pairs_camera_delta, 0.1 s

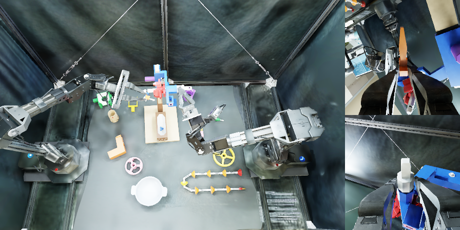R 28 -88 769, -33 -94 3, -5 5 100, 24. L -111 -73 852, 95 25 16, 25 -97 5, 12. Camera 1043, 2 -43 -90

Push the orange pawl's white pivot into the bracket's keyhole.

R: position x=+0 y=+0 z=+0 grip=-6 | L: position x=+2 y=-9 z=-15 rotation rx=-10.5 ry=-0.8 rz=-4.8 grip=-12
